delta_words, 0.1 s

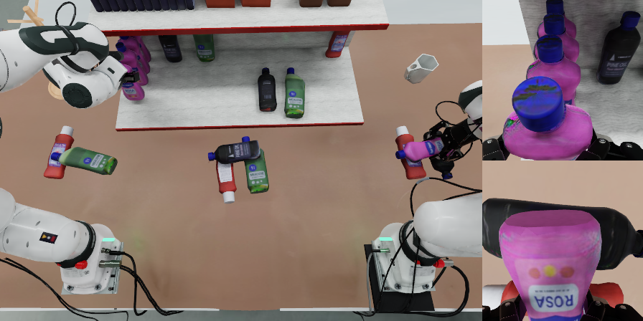R 695 987 428, -32 95 -4, 15 1 -99, 64. L -436 869 680, -2 68 73, 100 1 2, 78. Camera 1044, 0 93 36, 100 0 0

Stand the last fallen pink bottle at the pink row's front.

R left 11 up 44 away 2 tipaway 1 ccw 1 close 40 L right 0 close 39
